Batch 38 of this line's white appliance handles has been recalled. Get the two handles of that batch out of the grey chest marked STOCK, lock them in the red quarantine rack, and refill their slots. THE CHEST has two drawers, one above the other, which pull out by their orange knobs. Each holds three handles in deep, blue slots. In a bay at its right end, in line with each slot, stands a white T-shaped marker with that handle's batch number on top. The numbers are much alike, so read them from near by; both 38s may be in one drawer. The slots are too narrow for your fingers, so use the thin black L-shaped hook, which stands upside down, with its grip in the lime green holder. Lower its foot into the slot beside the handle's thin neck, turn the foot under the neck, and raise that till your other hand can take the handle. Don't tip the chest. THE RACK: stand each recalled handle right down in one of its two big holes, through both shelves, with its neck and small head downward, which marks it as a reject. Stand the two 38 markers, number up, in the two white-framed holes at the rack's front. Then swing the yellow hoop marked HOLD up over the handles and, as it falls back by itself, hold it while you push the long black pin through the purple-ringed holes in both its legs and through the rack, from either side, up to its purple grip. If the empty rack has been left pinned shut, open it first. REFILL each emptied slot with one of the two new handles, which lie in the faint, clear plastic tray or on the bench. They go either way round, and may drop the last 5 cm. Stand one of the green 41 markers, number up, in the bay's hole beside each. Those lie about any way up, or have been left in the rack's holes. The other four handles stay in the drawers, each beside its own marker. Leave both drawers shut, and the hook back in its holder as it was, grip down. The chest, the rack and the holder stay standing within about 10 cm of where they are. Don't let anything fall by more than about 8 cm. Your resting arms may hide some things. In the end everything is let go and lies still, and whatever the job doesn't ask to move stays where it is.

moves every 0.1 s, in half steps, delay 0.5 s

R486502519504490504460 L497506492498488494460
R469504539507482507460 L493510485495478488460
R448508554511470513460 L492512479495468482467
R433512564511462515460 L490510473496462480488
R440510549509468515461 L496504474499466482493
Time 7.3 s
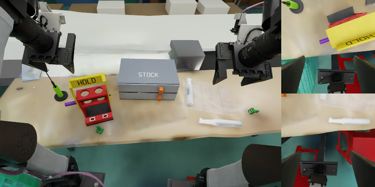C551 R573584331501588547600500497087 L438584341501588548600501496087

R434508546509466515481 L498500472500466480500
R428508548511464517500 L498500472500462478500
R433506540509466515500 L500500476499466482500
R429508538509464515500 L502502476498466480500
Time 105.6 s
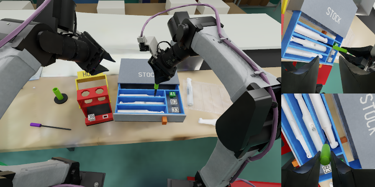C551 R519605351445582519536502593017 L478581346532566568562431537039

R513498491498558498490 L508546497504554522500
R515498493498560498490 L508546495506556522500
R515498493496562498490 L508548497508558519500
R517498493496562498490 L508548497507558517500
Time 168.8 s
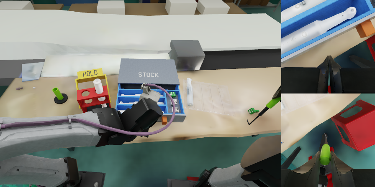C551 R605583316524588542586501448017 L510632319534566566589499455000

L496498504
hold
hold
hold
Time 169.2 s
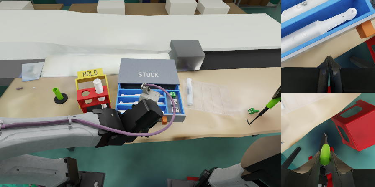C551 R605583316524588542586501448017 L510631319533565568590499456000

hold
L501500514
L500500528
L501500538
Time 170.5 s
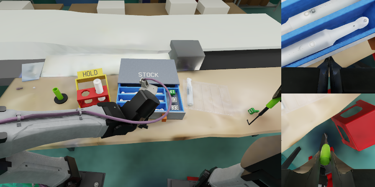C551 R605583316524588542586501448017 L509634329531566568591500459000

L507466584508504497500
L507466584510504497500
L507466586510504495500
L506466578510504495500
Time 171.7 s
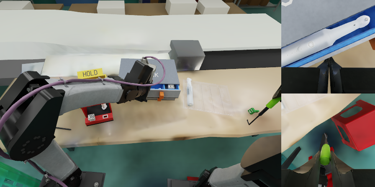C551 R605583316524588542586501448017 L509635358530568567591501459000

L506464546510502495500
L505464540510502495500
L505464532508502495500
L505464532508502495500
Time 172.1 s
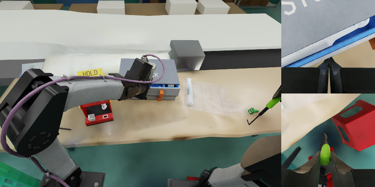C551 R605583316524588542586501448017 L509635360531568567591501458000

L505464532510502495500
L505464532510502495500
L502468526508502495500
L502476520506500498500
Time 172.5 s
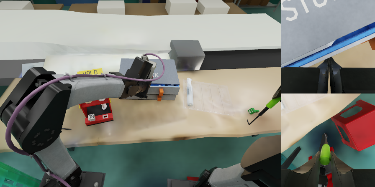C551 R605583316524588542586501448017 L510635362530568567591501458000

L501488510
L501492508
L501492508
L499492508
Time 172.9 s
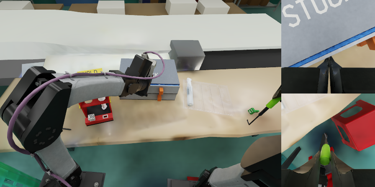C551 R605583316524588542586501448017 L510633365532566568590500457000

L500492506
L500492506
L500492506
L500492506
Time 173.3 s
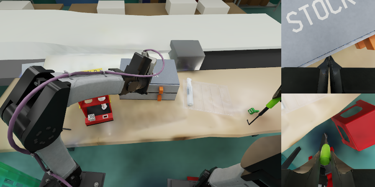C551 R605583316524588542586501448017 L510632365533566568590500457000

L499492506
L500492506
L500492506
L496492478
L494494448500500500500
L508500431504488500540
L519512416508476499540
L538546421506466500528
L533572437502456500500
L530584451502448500500
L528592455500450502500
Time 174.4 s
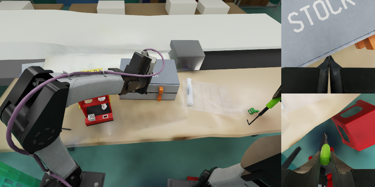C551 R605583316524588542586501448017 L510628364532563571591501458013

L519564466502460500500
L520540480506466496500
L519532486508470495500
L519542482504474500500
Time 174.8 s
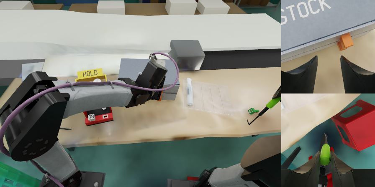C551 R605583316524588542586501448017 L521631357522556580596501473041

L514548475502480502500
L504540474498486502500
L498536478498492502500
L497534482496496504500
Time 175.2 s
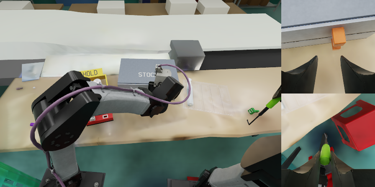C551 R605583316524588542586501448017 L526636357508552585600500490041

L497536486494498504500
L497538488494498504500
L499536490494500504500
L497536490494500504500
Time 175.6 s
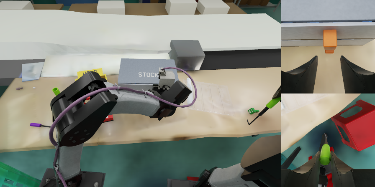C551 R605583316524588542586501448017 L529639358502549587600499498041

L493536487494500504500
L489534483494500504500
L488534481495500506500
L486536479493500507500
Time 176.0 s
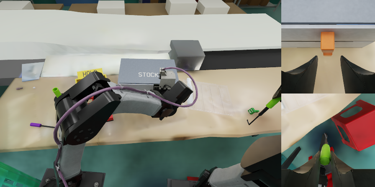C551 R605583316524588542586501448017 L530639359501548587600498499041

L486536479493500509500
L486536479493500509500
L486534479493500509500
L486530479493500507500
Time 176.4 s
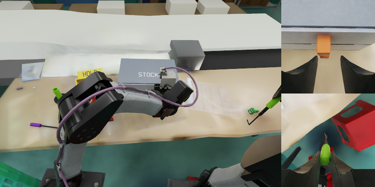C551 R605583316524588542586501448017 L532639360502547588600497500041

L487526483494500504500
L491516489
L497508492
L500502496
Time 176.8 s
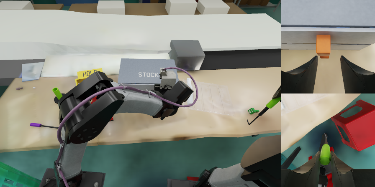C551 R605583316524588542586501448017 L531641360501548588600498500041

hold
hold
hold
L504498498
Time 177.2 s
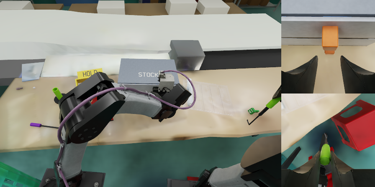C551 R605583316524588542586501448017 L529644359500550587600500501041

hold
hold
L504498500
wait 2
L502504506
L503508514
L502512520
L502516524
L504514524
L502506524
L500504526500502502500
L501500532
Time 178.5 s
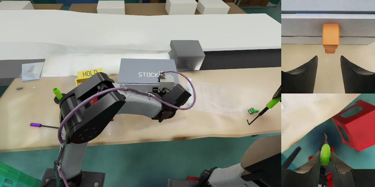C551 R605583316524588542586501448017 L529645358500550586600500501041

L501502534
L503496532
L506490528
L508486525
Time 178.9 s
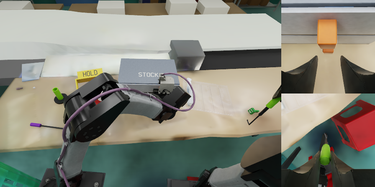C551 R605583316524588542586501448017 L530648359500551586600501500041

L508486525
L508486525
L508484525
L506486520
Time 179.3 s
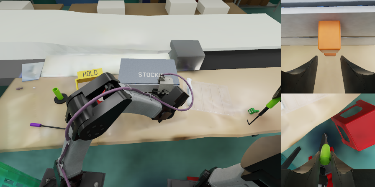C551 R605583316524588542586501448017 L529650360499552586600502499041

L503492510
L502498504
hold
hold
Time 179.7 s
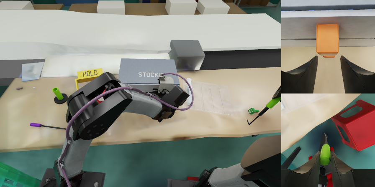C551 R605583316524588542586501448017 L529649362500551586600501499041

hold
L500498502500500498460
L500498502500500498460
L500500500500500500480
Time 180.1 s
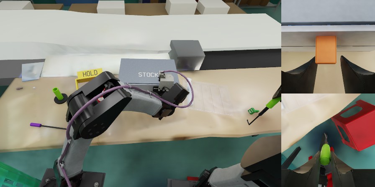C551 R605583316524588542586501448017 L530648363500551586600501499041

L504500500500500498482
L504500500500500498482
L504498500500500498482
L502500480
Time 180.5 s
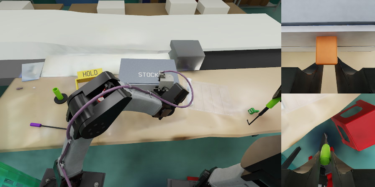C551 R605583316524588542586501448017 L530648363500551586600501499019

L503500462
L503500438
L499502416
L499502396498500500490
L499502390
L499500392
L499500394
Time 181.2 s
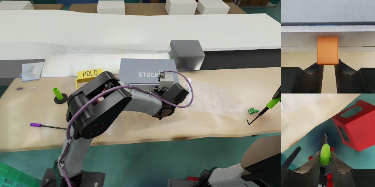C551 R605583316524588542586501448017 L529648363500551586600501500018

L499500394498502498490
L499500398
L499500422
L500500428
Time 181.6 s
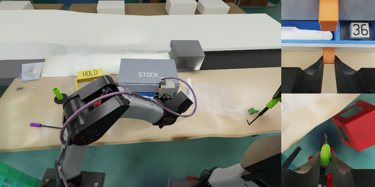C551 R605583316524588542586501448017 L529648352498551586600501501018

L498500432
L500500428498506498490
L499500434498506498490
L499500442498506496490
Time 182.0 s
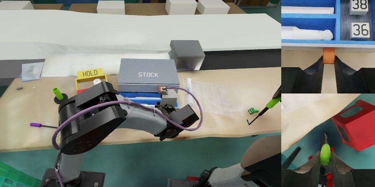C551 R605583316524588542586501448017 L529648339497551586600502502019

L499500446498506496490
L498500448498506498490
L500500448498506498490
L500500450498506498490
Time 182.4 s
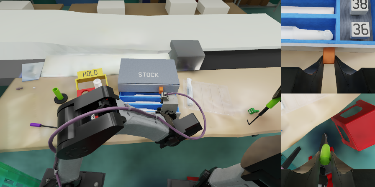C551 R605583316524588542586501448017 L529648333497551586600502502019

L500500452498506498490
L499500458498506498490
L499500464498506498490
L499500468498506498490
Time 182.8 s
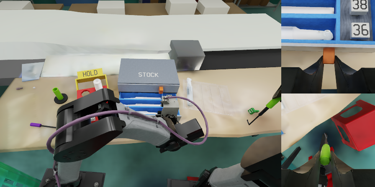C551 R605583316524588542586501448017 L529648329497551586600502502019

L499500468498506498490
L499500468498506498490
L498500472496504498490
L499498482
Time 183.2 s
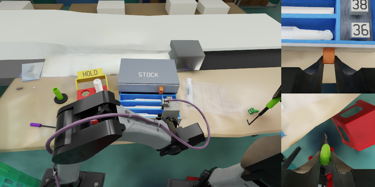C551 R605583316524588542586501448017 L529648327497551586600502502019

L499498492
hold
hold
hold
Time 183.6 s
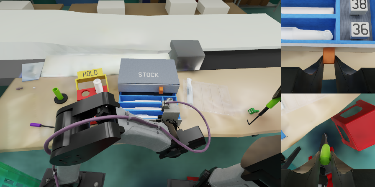C551 R605583316524588542586501448017 L529648325498551586600501501018

hold
hold
hold
L500498502502500500522
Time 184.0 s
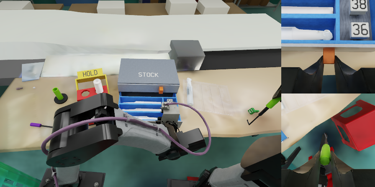C551 R605583316524588542586501448017 L529648323499552585600500501018

L500498502502500500522
L498498502502500502519
L493498511
L491500513504496504500
L491500513504496502500
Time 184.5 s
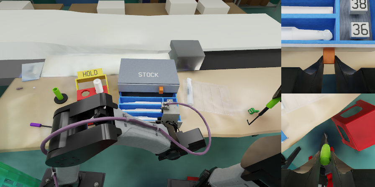C551 R605583316524588542586501448017 L530648323500553585600500500019

L493500511504496502500
R509494485505508492490 L504472504506498500500
R520488470511514485490 L514444499506498496500
R515488469511514485490 L522442500505498490500
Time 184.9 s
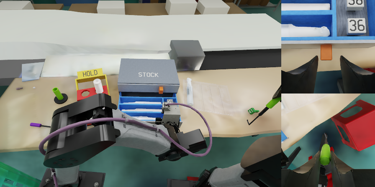C551 R605583316524588542586501448017 L531648321502554584600499498040

R515482461512516481490 L543428529504498482500
R520484456516518479490 L544432550501498486500
R521488458512520481490 L536444551499498492500
R518488456512518481490 L535450561498500494500
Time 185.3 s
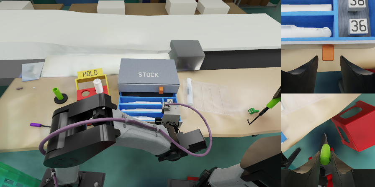C551 R606583315526587543585500447017 L529648321500554584600503499040

R521488458514520481490 L539456561496502496500
R520490456513520483490 L541460561494504497500
R515490461513516483490 L539478559494504499500
R513492469511514485490 L533500553492506501500
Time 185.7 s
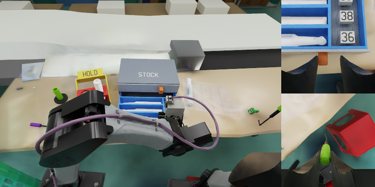C551 R610580310540579547579496439017 L533639325501552585600499500040

R510496473509510489490 L532510548492506501500
R508498479507508491490 L532508542492506499500
R505500490504504496490 L528514528494504497500
L524520518496504496500
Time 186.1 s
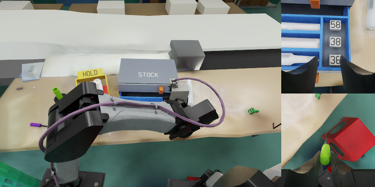C551 R614577302555568548570493429017 L538629336502551586600494501040

L521528510
L515532511
L511536509
L505540508494500502500
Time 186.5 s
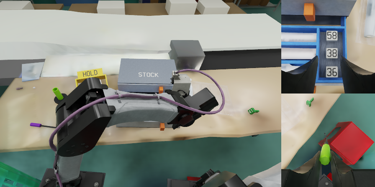C551 R616576298562563547565492424017 L540629342502554584600496500040

L500544504492500505500
L498542504492500505500
L498538504494500504500
L498536504494500504500
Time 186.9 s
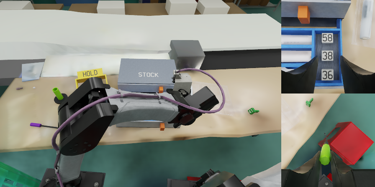C551 R616576298562563547565492424017 L542630343504553585600494499040

L498536504494500502500
L498534504494500502500
L498534504494500502500
L500526504494500502500
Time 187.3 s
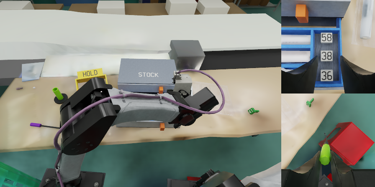C551 R616577298562563547566492425017 L542631343504553585600494499040

L500516502
L502506500
hold
hold
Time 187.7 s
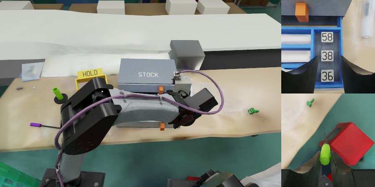C551 R616577298562563548566492425017 L541633343504554584600495499040

hold
L500508504500498502500
L499518506
L499516506
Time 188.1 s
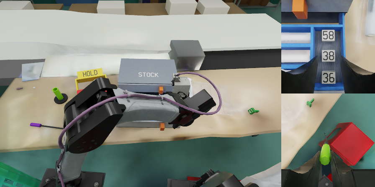C551 R616577298562563548566492425017 L541636343503556583600496499040

L498516504500498504500
L496516502
L496520502500498506500
L498512502
L498512502
L498512502500498504500
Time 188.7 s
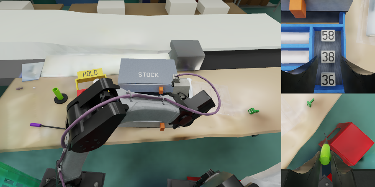C551 R616577298562563548566492425017 L541638344502556583600497499040

L498514502
L498512502
L498504502
hold
